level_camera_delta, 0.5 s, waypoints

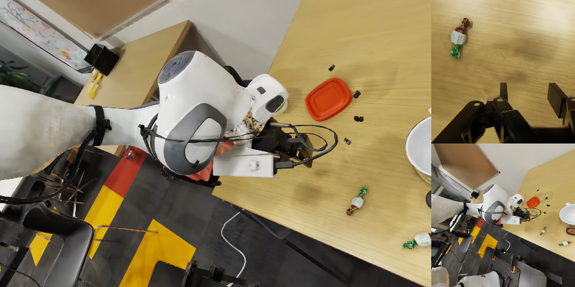R -221 507 343, 1 100 -2, -92 2 39, 50. Camera 604, -53 60 60, 74 67 0

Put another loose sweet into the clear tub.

R576548419501542502501
